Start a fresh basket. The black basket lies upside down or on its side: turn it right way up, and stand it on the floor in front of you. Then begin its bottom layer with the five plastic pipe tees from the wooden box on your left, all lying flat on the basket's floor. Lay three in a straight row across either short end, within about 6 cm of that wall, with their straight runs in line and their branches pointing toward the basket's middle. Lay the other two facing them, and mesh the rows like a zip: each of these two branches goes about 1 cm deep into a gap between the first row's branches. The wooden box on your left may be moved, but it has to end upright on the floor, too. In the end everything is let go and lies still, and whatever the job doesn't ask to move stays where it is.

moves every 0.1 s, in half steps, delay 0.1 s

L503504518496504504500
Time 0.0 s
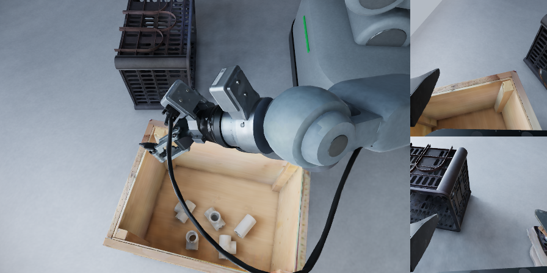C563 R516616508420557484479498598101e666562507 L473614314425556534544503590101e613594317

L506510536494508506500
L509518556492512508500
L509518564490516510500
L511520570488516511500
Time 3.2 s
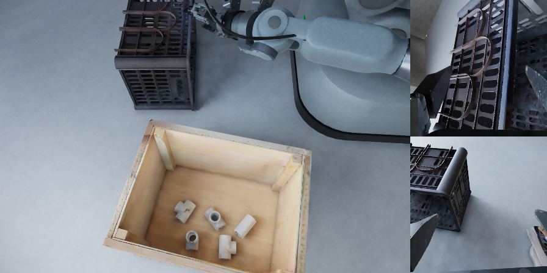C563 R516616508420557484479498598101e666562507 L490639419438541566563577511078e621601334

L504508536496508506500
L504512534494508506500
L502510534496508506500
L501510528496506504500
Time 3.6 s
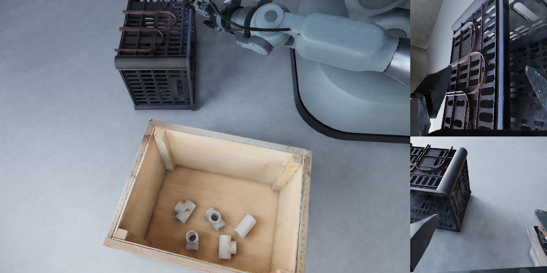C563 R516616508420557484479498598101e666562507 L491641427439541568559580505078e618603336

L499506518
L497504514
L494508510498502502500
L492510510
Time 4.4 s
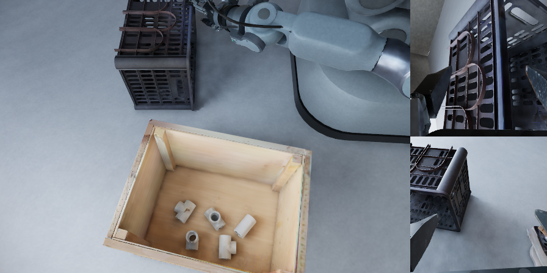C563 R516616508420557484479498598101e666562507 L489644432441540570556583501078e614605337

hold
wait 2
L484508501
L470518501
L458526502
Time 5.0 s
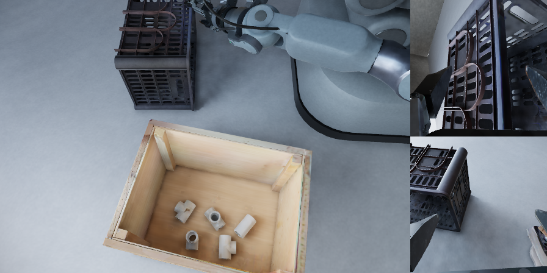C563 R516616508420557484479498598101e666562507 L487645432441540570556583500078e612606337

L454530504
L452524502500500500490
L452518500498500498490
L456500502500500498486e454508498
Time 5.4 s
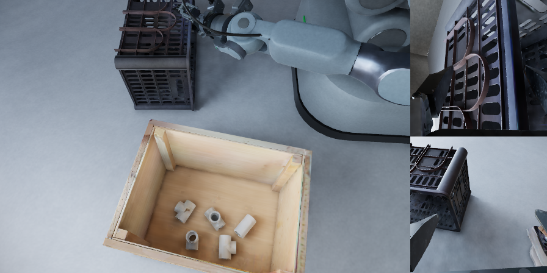C563 R516616508420557484479498598101e666562507 L478650433441540570556583500073e604609339

L458482502500500500491e458506494
L458472500500500502488
L456466500500500502492
L450466498500500500490
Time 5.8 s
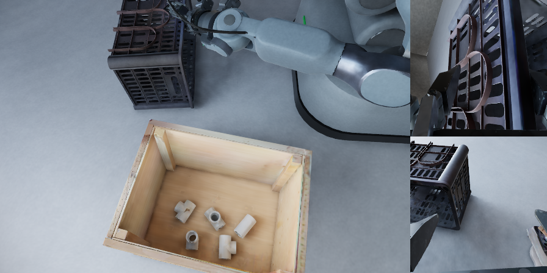C563 R516616508420557484479498598101e666562507 L471647433442541570557582500059e596610340

L442464499500498502493
L434462499500498502490
L434466501500500500493e436500501
L430468499500500502489e432498499
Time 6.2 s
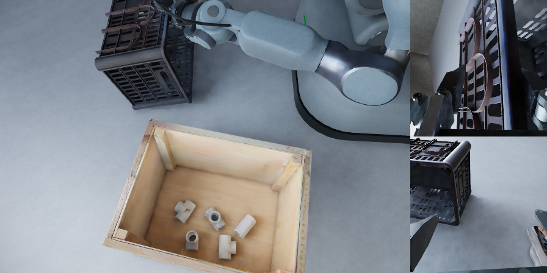C563 R516616508420557484479498598101e666562507 L460641433442541570557582500048e586611341

L430474499500500502492
L434480499500500500489
L440484501500500500493
L458490500500498500495
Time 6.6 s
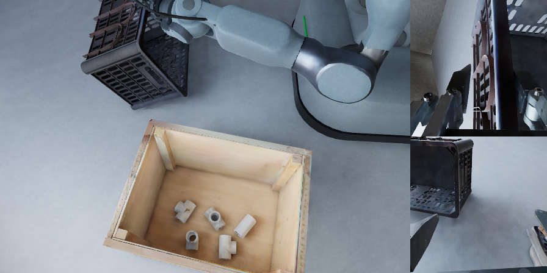C563 R516616508420557484479498598101e666562507 L447636433441541570557582499037e574611342

L466492502500498500493e466492496
L470496501500500500494e466490492
L470496499
L476496499
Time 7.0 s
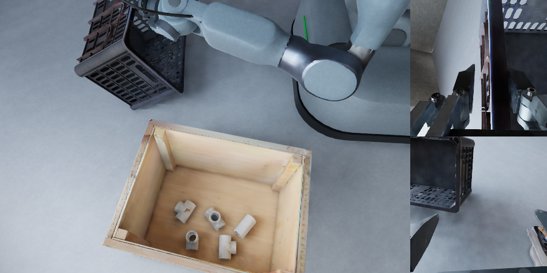C563 R516616508420557484479498598101e666562507 L440635433441541570556583500029e567610342

L486498501
L490498502
L488500503
L486500503e482492493
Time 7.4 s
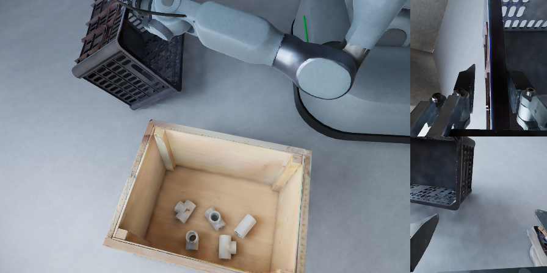C563 R516616508420557484479498598101e666562507 L437634433441541570556583500029e564609343

L486500505e482492491
L486500501
L492500498500500500471
L498500500500500500471
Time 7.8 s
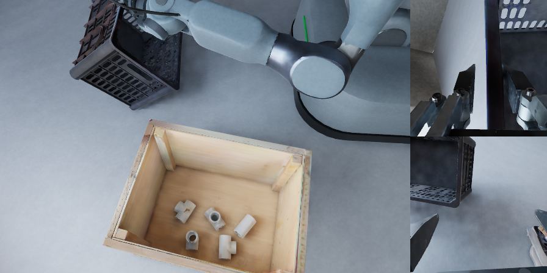C563 R516616508420557484479498598101e666562507 L434634433441541570556583500024e561608342

L500502500500500500481
L500502500500500500485
L500502500500500500485
L500502500500500500485
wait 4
L504492498500500498490
L508482498
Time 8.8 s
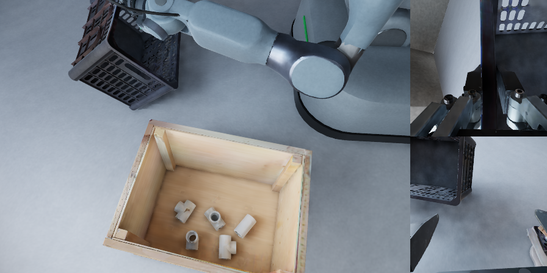C563 R516616508420557484479498598101e666562507 L434634433441540570556583500015e561608342

L524472493501494484490
L535462486503488474490
L539460486503488472490
L542464492505488472490
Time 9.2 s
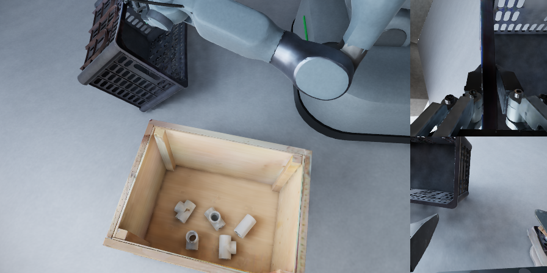C563 R516616508420557484479498598101e666562507 L440633430444550566569572503014e562608341

L538468492507488472490
L538474492507488472490e498498496
L538480494509486470490e496498496
L538484492509486470490
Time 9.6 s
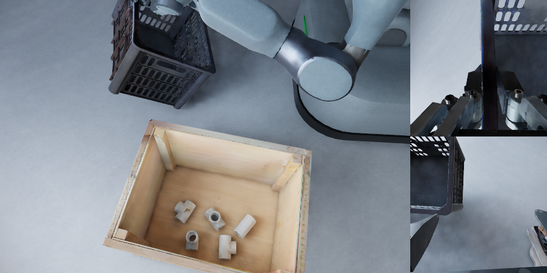C563 R516616508420557484479498598101e666562507 L449632428452561562584554512014e563608341

L534488492509488470490
L534492492509488470490
L532498495511486469490
L532500495513486469490
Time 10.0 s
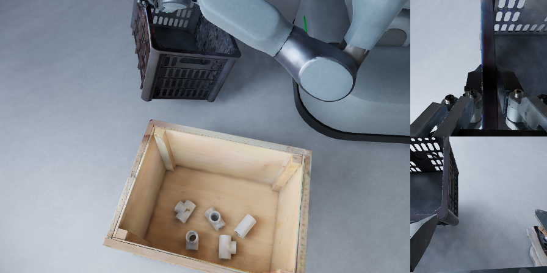C563 R516616508420557484479498598101e666562507 L457634425462569561592531523014e563608341

L534516494513488469490
L534528494512488467490
L522544493511490473490
L510554494511494479490
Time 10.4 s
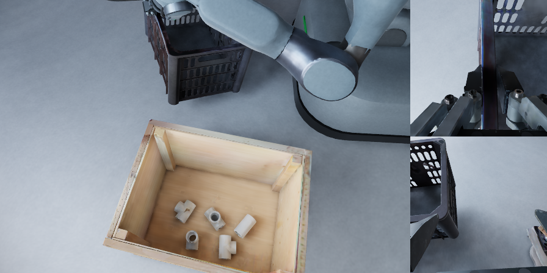C563 R516616508420557484479498598101e666562507 L463640423472572563594508533014e565609343

L496560492507498488490
L482558491504498496490
L471552489
L468548492e478494499
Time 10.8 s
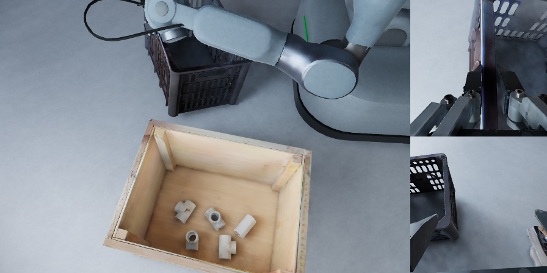C563 R516616508420557484479498598101e666562507 L462653420475572564594501535015e565610344

L480530497e480492493
L486532497
L486532499
L486534499
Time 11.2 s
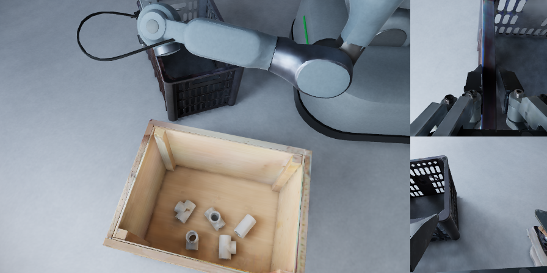C563 R516616508420557484479498598101e666562507 L456659418474572565593501536014e562609344

L494520504
L494516506
L492518506
L492522502
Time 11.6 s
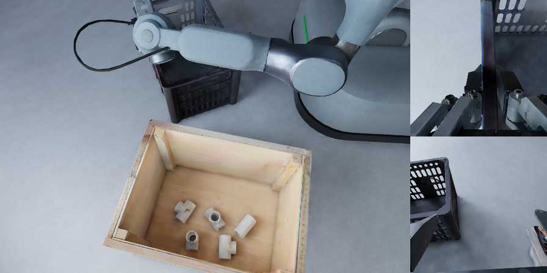C563 R516616508420557484479498598101e666562507 L453663417475571565594501535014e560608345

L496526502e488494495
L500500500500500500490
L500500500
L508494504
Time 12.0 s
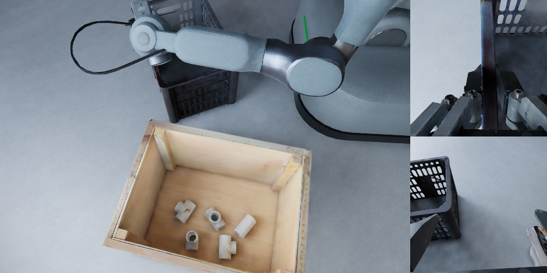C563 R516616508420557484479498598101e666562507 L452663417475571566594501535014e558607344

L504494500
L502494500
L500496500
L500496500
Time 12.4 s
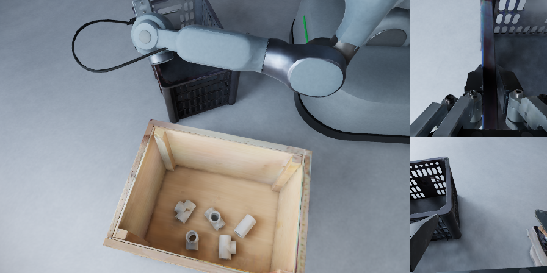C563 R516616508420557484479498598101e666562507 L453663417475571566594501535014e559608344

L500496500502500500534
L500496500502500500534
L502496500502500500529
L502498500500500500511
hold
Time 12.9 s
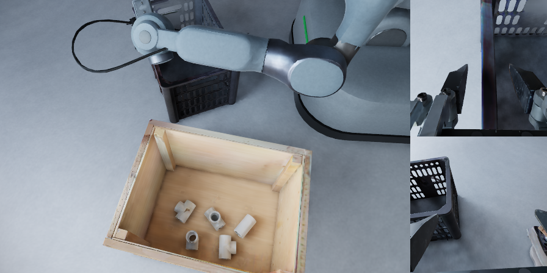C563 R516616508420557484479498598101e666562507 L453662417475571566594501535046e559608344

hold
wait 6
L502486494
L504472490
L505450476
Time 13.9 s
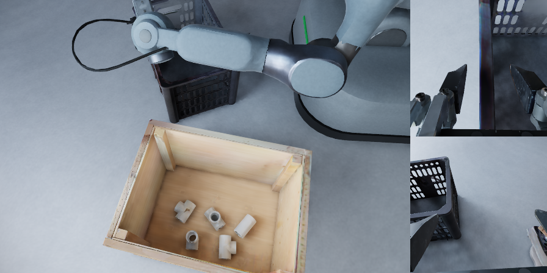C563 R516616508420557484479498598101e666562507 L453661417475571566594500535047e559607342

L510436465498502502500
L512440451494504504500
L512448447492506506500
L513464441490508506500
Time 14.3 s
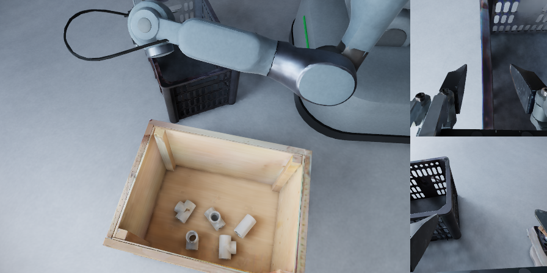C563 R516616508420557484479498598101e666562507 L456651409476573564594502533047e560605335

L515470437488510507500
L517478435488510507500e509468436
L515480433488508509500e511462433
L517488431486508509500
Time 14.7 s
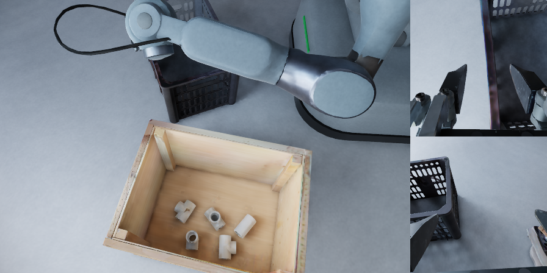C563 R516616508420557484479498598101e666562507 L459645395476577560596509527047e562600324

L519488435486510507500
L519488435486510507500
L515486431486510507500e515454441
L519488431486510507500e515446437
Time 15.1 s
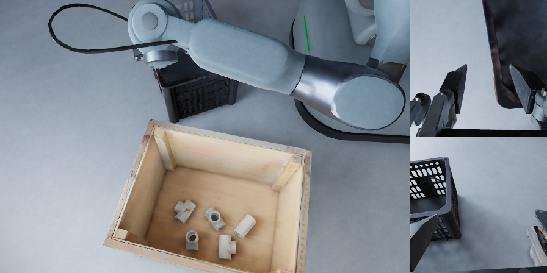C563 R516616508420557484479498598101e666562507 L463643382476581554597516519047e566593314

L517490431484510507500
L519492435486510507500
L519492435486510505500
L519492431486510505505e518444451
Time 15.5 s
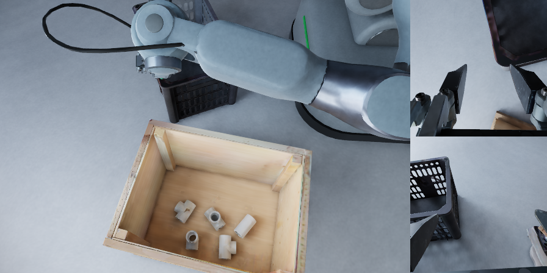C563 R516616508420557484479498598101e666562507 L466641367476585547597521510047e569583303

L517492433486510505505e516438451
L519496429484510503506
L519496435486510503500
L519498433486512503505
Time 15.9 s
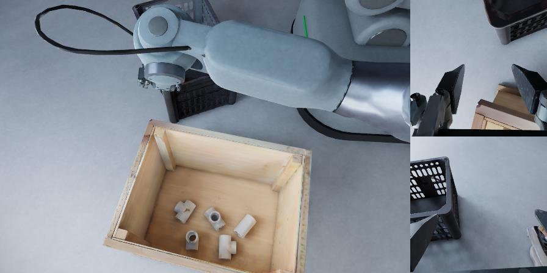C563 R516616508420557484479498598101e666562507 L470640353477589539597525501053e573573295

L519498431486512501500
L519500429486510499500e511442471
L517502427486510501500e509440472
L517510427484512499505
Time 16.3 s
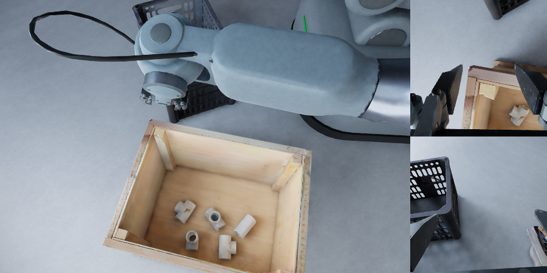C563 R516616508420557484479498598101e666562507 L474639339479593532596525491057e575564289

L519518433484512497505
L517524433484512497505
L515528433486514497500
L517540439486514495500
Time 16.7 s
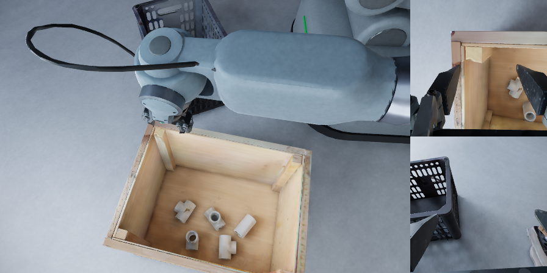C563 R516616508420557484479498598101e666562507 L477643325483596523595522479062e576558287

L515544441486512495500e492492498
L510548451486512495500e488502503
L508552450486512495500
L506558462488512493500
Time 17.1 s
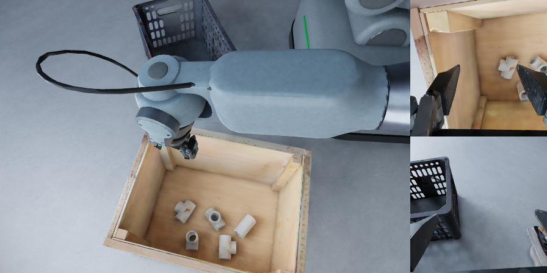C563 R516616508420557484479498598101e666562507 L480652313488598513593515467062e575558287

L506562462488510493500
L503562468488510493500
L503564468488510493500
L501566474488510491500
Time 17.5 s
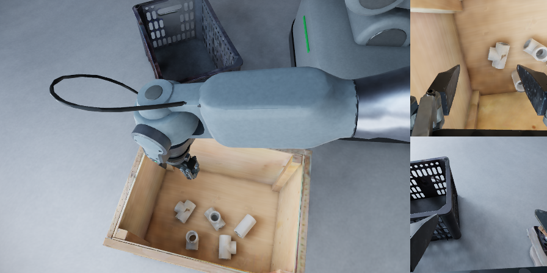C563 R516616508420557484479498598101e666562507 L482664305494600504591507459062e571564290

L501566474488510491500
L497566478488510491500e463528526
L497568476488510491500e461528526
L497568480490510492500
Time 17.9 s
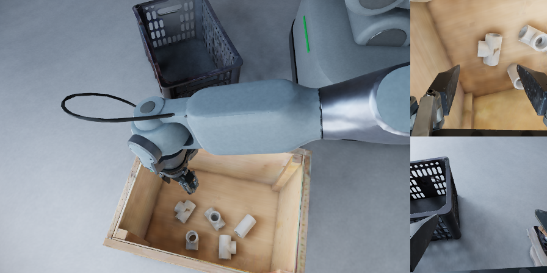C563 R516616508420557484479498598101e666562507 L482678300501600494587496451062e565571295

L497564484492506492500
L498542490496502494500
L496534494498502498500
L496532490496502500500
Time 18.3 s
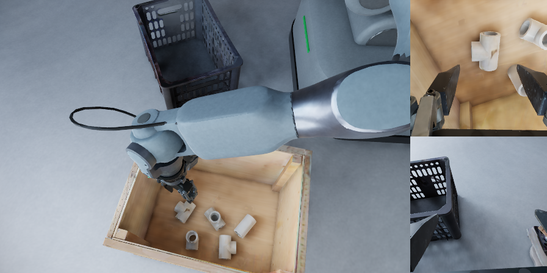C563 R516616508420557484479498598101e666562507 L482689297505599488585489448062e560576301

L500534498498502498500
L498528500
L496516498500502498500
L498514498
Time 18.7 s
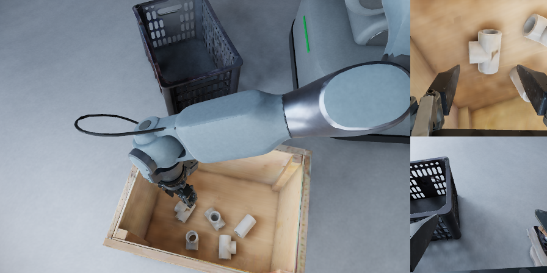C563 R516616508420557484479498598101e666562507 L482695295506599487584487447062e558579303

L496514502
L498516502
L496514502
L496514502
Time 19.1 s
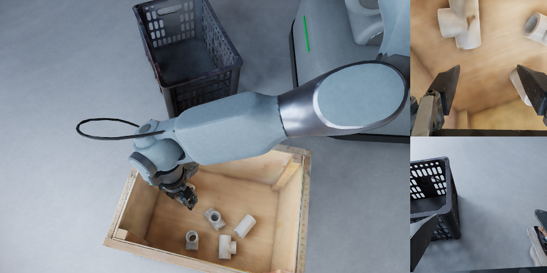C563 R516616508420557484479498598101e666562507 L482697295507599486584487447062e557580304

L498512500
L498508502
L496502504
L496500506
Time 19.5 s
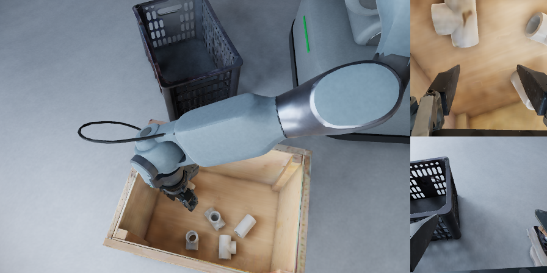C563 R516616508420557484479498598101e666562507 L483699294507599486584487447062e556581305

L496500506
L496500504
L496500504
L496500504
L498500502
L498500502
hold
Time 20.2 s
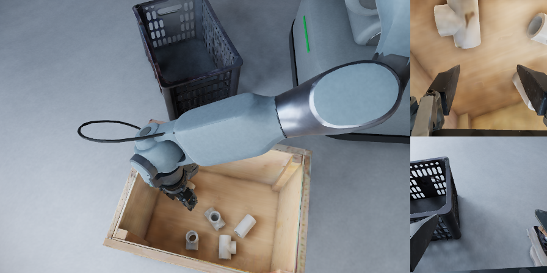C563 R516616508420557484479498598101e666562507 L482699295507599487584487447062e556580305

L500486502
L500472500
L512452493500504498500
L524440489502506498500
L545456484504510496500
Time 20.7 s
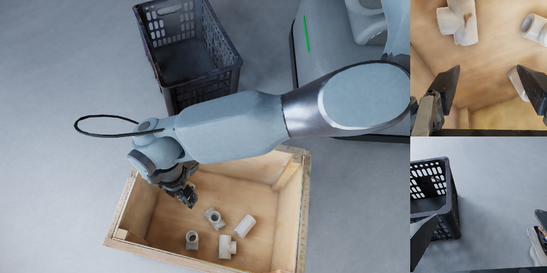C563 R516616508420557484479498598101e666562507 L483693295507599487583487445062e559577302

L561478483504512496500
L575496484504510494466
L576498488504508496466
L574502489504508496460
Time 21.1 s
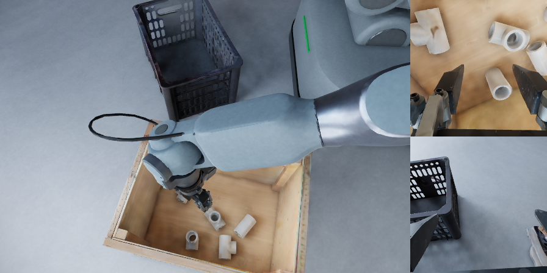C563 R516616508420557484479498598101e666562507 L495688291509599490578486440044e567570294

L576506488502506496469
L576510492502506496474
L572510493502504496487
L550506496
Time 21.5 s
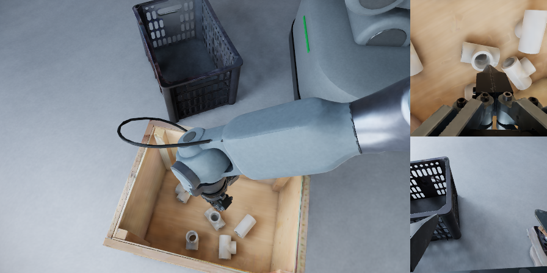C563 R516616508420557484479498598101e666562507 L509689289511599491576486436000e574563289

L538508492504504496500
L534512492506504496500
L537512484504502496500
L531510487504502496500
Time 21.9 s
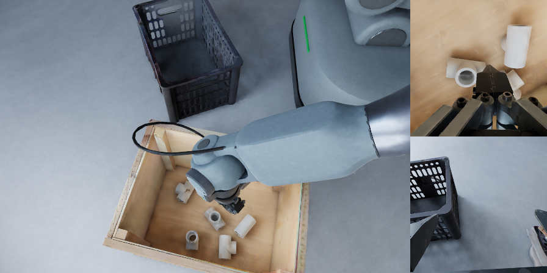C563 R516616508420557484479498598101e666562507 L516691289513599494574486434000e577560288

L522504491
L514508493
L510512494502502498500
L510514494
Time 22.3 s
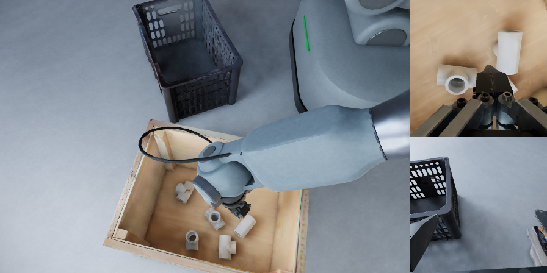C563 R516616508420557484479498598101e666562507 L520693288514599496573487433000e577559287

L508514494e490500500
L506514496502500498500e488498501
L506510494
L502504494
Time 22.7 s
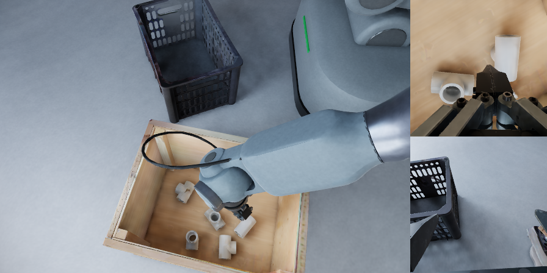C563 R516616508420557484479498598101e666562507 L521696287516599497572486432000e576560288

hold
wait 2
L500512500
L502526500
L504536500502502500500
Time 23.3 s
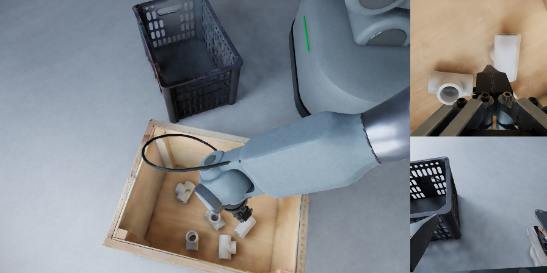C563 R516616508420557484479498598101e666562507 L522698287516599497572487432000e576561288

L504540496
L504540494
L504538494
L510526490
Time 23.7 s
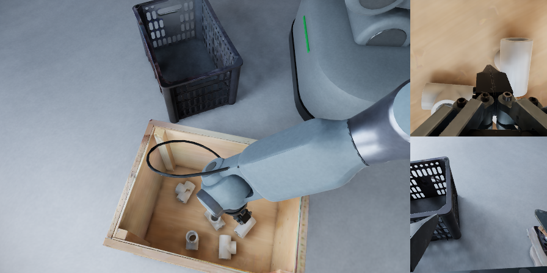C563 R516616508420557484479498598101e666562507 L522706287516599498571487431000e574567291

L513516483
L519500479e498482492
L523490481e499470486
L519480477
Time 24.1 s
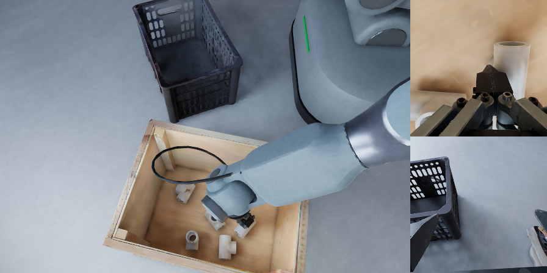C563 R516616508420557484479498598101e666562507 L525708285516599498571487431000e574567291

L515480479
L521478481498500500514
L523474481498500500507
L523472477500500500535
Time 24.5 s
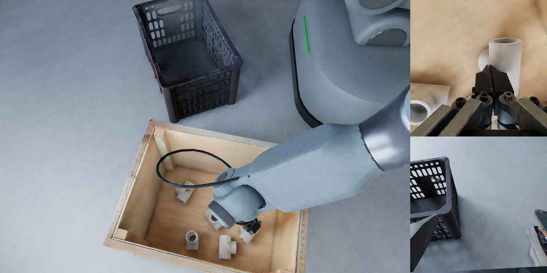C563 R516616508420557484479498598101e666562507 L528704280515599497572487431004e575561288

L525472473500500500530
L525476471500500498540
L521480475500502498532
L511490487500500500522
